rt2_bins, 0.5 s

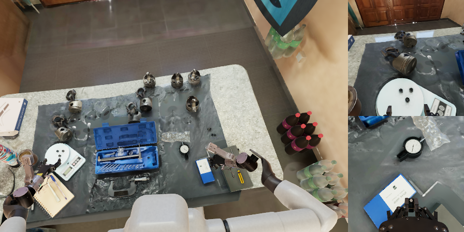R 340 -257 77, 31 49 -82, 84 -54 0, 11. L 422 615 95, 81 -8 -58, -10 -100 0, 70. Camera 43 -41 1264, 45 -3 -89, -10 -99 -2

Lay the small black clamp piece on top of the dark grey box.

0 118 90 127 130 127 113 255 128 128 128 128 128 128 0
